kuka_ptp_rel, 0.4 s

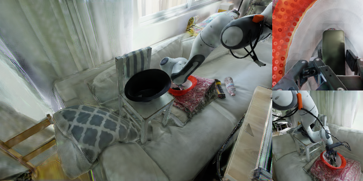R joints -17 84 3 -66 -45 132 -44, 584 -243 119, -25 -43 -87, -89 46 3, 48. Camera 269 573 884, 52 -51 -69, -74 -67 -7

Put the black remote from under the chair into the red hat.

PTP_REL {A1 -0.11, A2 -4.16, A3 0.07, A4 -4.53, A5 -0.26, A6 0.20, A7 0.39}
GRIP(55.6)
